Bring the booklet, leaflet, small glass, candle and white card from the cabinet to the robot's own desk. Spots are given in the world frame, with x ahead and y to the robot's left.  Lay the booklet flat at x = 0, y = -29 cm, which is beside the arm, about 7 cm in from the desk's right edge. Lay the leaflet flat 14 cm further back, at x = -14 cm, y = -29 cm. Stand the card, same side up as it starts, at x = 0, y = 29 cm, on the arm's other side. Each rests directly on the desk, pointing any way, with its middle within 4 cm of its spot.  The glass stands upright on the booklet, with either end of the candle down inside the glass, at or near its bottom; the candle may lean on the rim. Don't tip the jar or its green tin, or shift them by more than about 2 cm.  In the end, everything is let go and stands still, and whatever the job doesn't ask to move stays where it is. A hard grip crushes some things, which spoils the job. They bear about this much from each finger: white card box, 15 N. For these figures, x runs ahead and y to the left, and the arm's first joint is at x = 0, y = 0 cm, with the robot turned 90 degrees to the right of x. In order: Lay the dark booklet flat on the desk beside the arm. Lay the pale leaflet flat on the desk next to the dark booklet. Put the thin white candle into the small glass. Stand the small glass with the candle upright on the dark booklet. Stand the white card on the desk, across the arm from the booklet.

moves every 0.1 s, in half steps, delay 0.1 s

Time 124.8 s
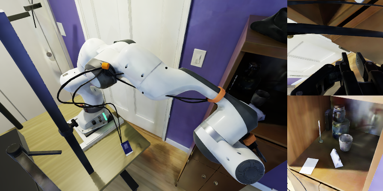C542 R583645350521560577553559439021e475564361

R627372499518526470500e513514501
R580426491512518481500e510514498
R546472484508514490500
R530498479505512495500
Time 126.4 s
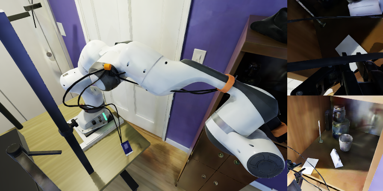C542 R602626351540548578554556437021e477566361

R496502501
R496500501
R496500501
R496500501
R496500501
R496500501
R496500501
R497500503
R497500503
R497500503
R497500503
R510506527500500500480
R525514548500500500480
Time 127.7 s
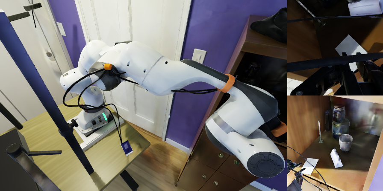C542 R602626351540549578554556437019e477566362

R534518564500500500483
R538520563500502500493
R534516544
R523510522502506498500
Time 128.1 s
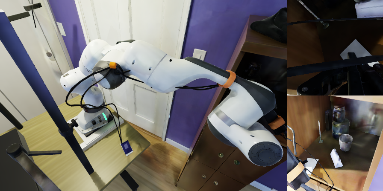C542 R606628359537549579555557439001e479566364

R515506503502508498500
R511516496502508498500
R511524496502508498500
R510530498501506496500
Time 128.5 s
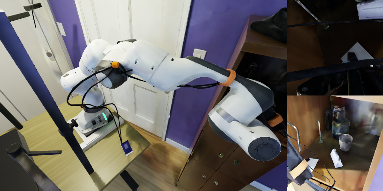C542 R607630362537550578554557438001e480567365

R512526497501506496500
R512524497501506494500
R512522499501504494500
R512522499501504494500
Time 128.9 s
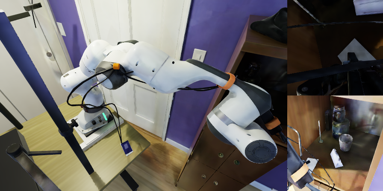C542 R607633362537550578553558438001e480567365

R512522499500504492500
R514524499500504492500
R515520501498504492500
R512516499498502492500
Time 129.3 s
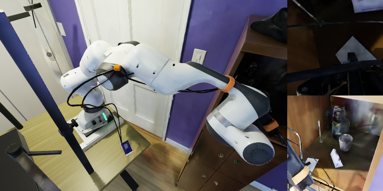C542 R607635362538549579552559438001e481568364

R512516499498502492500
R512516499498502492500
R512516499498502492500
R512516499498502492500
R510516500499502494500
R504516499
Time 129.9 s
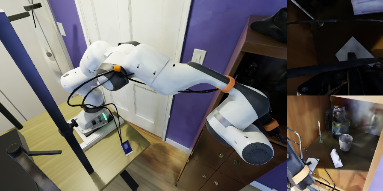C542 R608635362539548578554557438001e481568364

R502516498
R501516496
R499516496
R499516496
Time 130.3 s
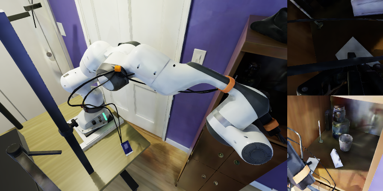C542 R608635362539548578554557438001e481568364

R499516496
R493516485
R486518472
R479518461
R473518453
R475520460
R478518474
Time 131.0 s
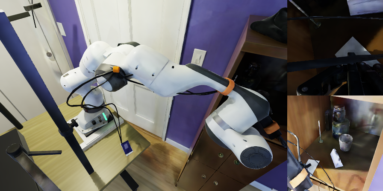C542 R607635357541548578553556437001e480568363

R481520486
R482518494
R485500495
R485482499
R488466501
R488448503
R482446492511502512520
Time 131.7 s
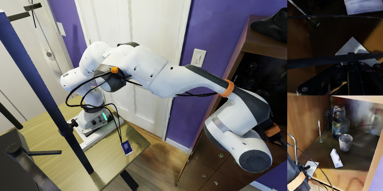C542 R607634356542547577553556437001e479568362

R475450481525508521520
R469458472537514529517
R469464462546516531507
R473468459549518530500
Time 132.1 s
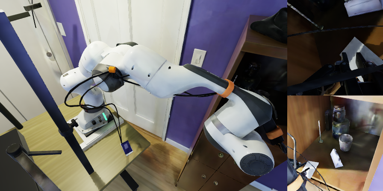C542 R605631354542544579545566440021e478568361

R477472460549518530500
R479472461549516530500
R482470465550516532500
R482472465551514530500
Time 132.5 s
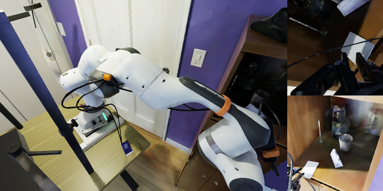C542 R601631348546531583525585455021e476572356

R483474467551514530500
R483486469553512527500
R485494470555510527500
R490492480541506518500
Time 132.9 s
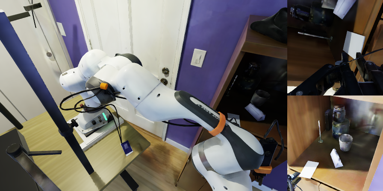C542 R598632343550518585509596475021e475576352

R493496485533502511500
R496494491526498509500
R497490495524496507500
R499488494522496506500
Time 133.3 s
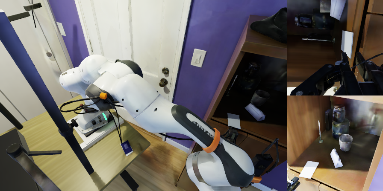C542 R598636342552510585503599486021e475580350

R498488492519496504500
R496488491519496502500
R496488489519498502500
R496486489519498502500
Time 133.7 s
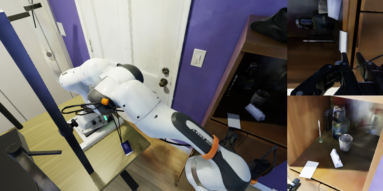C542 R598639343552505585500600494021e476584348

R494482489515496501500
R494476489510496500500
R496470491508496498500
R496468491506496499500
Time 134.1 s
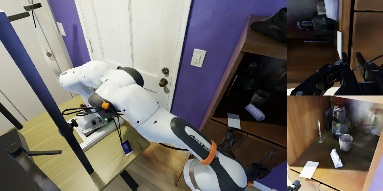C542 R598641342552503585499600497021e476586348

R496468493506496499500
R494468491506496499500
R496474493506496499500
R496484493
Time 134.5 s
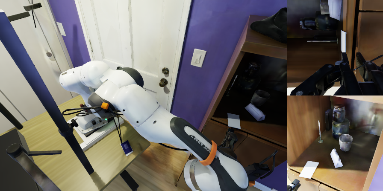C542 R597638342551501586500600499021e475587347

R499496496
hold
R500504502
hold
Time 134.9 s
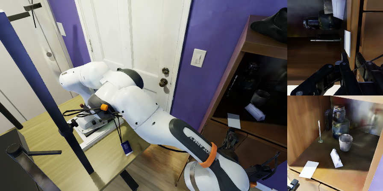C542 R597637341551499586500600500021e475588347

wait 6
R514502517
R528504533
R534504542
R538508543
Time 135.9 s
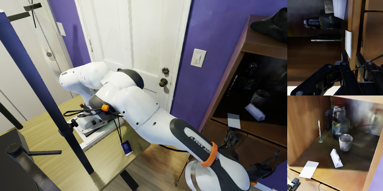C542 R598636343550499587501600501021e476588347

R537510539
R534512534497504503500
R525512521497506503500
R519512510498506502500
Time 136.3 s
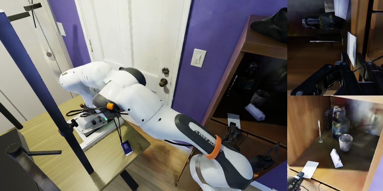C542 R602636350548499588501600501021e478588349

R513510503498506502500
R510510500498506502500
R508512500498506502480
R508512500498506502480
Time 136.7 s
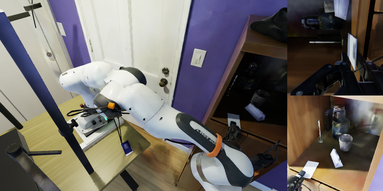C542 R603636350549499587501600501018e479588350

R506510501498506502483
R505506503498504502493
R501502504
hold
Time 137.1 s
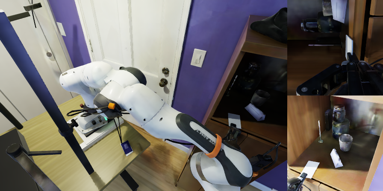C542 R604637350551498586500600502002e479588350

hold
hold
R496502501
R496502499
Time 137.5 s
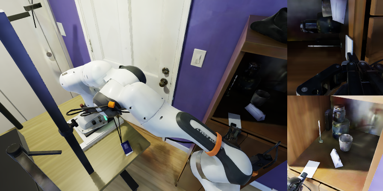C542 R604637350551500586499600501002e479587350

R496502499
R496502499
R498502498
R478482476
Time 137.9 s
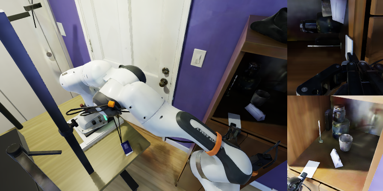C542 R604637350551500586500600500002e478586350

R461464451496500501499
R442462431
R431464425497500503499
R430474433
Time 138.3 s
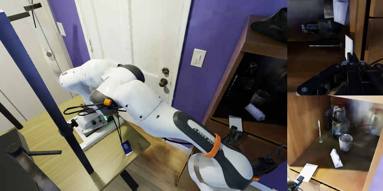C542 R601635343553502585500600498002e476584349

R446484460
R456490477501496504499
R464494485501494504499
R466492487501494504499
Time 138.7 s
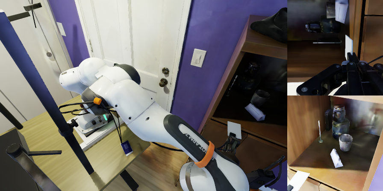C542 R594633334555504583499600496002e472582346

R466490487501494504499
R468490486501494504499
R471490490501494504499
R474490493502494502499
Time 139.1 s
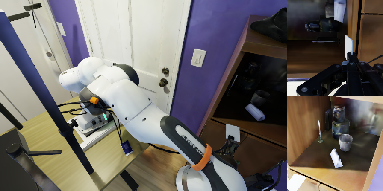C542 R591633330556505583498600495002e471581346

R474490495502492502499
R474490495503492503499
R477492497503492503499
R482492500502494502499
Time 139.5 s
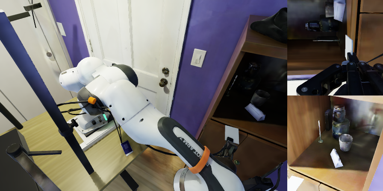C542 R589633328556505583498600495002e470581345

R486490503502494502499
R487490507502492502499
R489490506502492502499
R489492506502492502499
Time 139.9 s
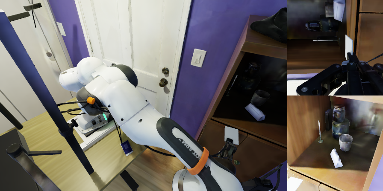C542 R588632328555505583498600495002e469581345

R493492504502494502499e505502503
R496494501e507504503
R500496498
R506498499
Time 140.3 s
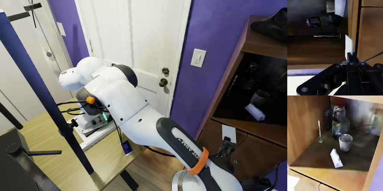C542 R586632328553505585498600496002e469581345

R510498500
R511500502
R508500500
R505500497
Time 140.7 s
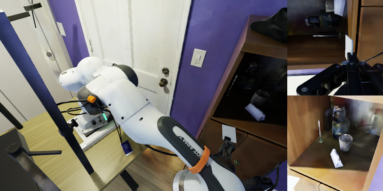C542 R586631329552506585497600495002e470581345

R503500495
R501500496
hold
hold
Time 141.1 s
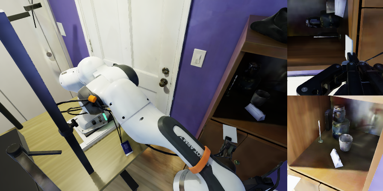C542 R587631328553506585497600495002e470581345

hold
hold
hold
hold
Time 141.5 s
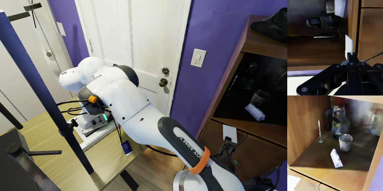C542 R587632328553505585497600496002e470581345

R496506501498500500499e498498500
R485526505492496502499e498494500
R464558514482492504499e497488503
R435598522471484508499e495482505
R404634531459476511499e494472510
R371656536452466512499e493462514
R340668536447458511499e492452518
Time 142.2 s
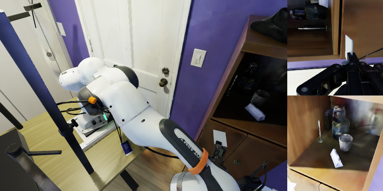C542 R576648330544519588494598482002e470581345

R307666533445450512499e489440523
R277656528445442510499e485430526
R248640519449434509499e482420530
R313588516462450504499e486428530
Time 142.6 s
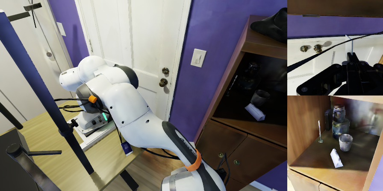C542 R547674333518542589496591458002e469579345

R302572512466446503499e484426532
R278562507468436503499e485424534
R238560499472424504499e481420537
R223544496480418504499e480420539
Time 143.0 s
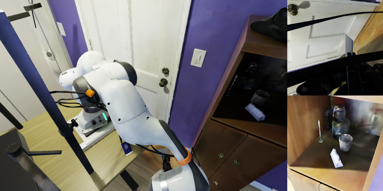C542 R517686332491553584507585447002e468574347

R228524493488418503499e479424537
R245506494496422501499e480426539
R272490494502426500499e480428539
R303478495506432499499e482432539
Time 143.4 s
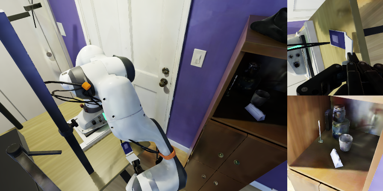C542 R479691328459553574521585452002e466569349

R338474496507440496499e483438536
R375474498509450494499e485446534
R413478502507462494499e488454529
R448484505503474493499e489460525
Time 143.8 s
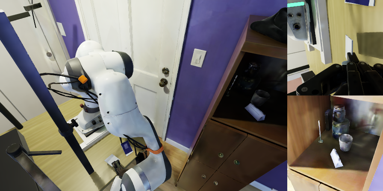C542 R458688326443548567529588462002e465565351

R471488506500480492499
R480490504498484492499
R484492503498486492499
R484492503498486492499
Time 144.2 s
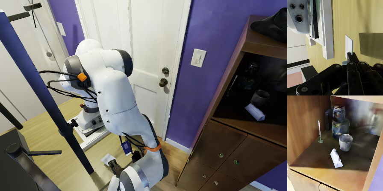C542 R457688327441547566530588464002e464564352

R484492501498486492499
R485492505499490494499
R488492511500494498499
R492496510
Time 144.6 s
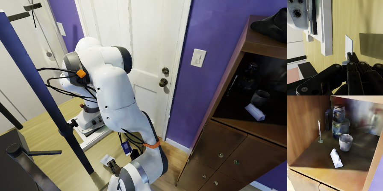C542 R456687326440550562535587464002e464562353

R495502507
R498504502
R500506498
R501504496
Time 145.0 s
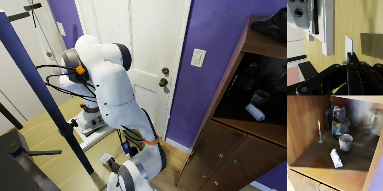C542 R455686328439550561535587465002e463560354

R501504496
R501504496
R501504496
R501504496
R501504496
R503504495
R503504495
R503502495
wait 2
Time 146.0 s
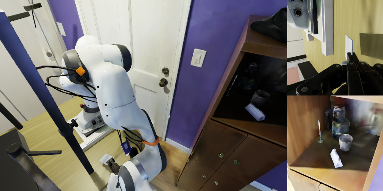C542 R455687327439550561535587464002e463561354

hold
R500496502
R499496504
R499496504
R499514504
R499532504
R499544504
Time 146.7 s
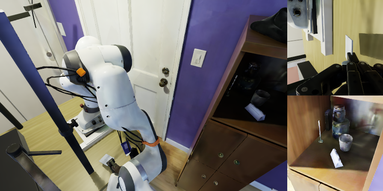C542 R455688327439550561535587465002e464562353

R502552502
R504542499
R507530496
R509518496497502497519
